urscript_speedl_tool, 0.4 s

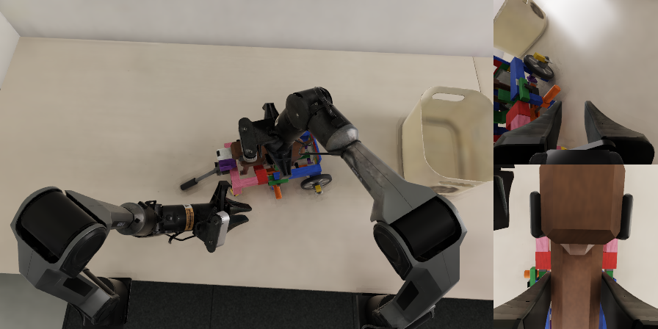R 44 725 319, -27 96 4, -20 -9 98, 44. L -4 799 198, 85 49 20, -22 67 -70, 22. Camera 878, 0 93 37, 100 0 0

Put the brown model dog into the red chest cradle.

speedl(in_tool([-0.006, -0.004, 0.020, 0.05, -0.02, 0.01]), a=5) # right
rq_move(255) # right
speedl(in_tool([0.000, 0.000, 0.000, 0.00, 0.00, 0.00]), a=5) # left
rq_move(194) # left
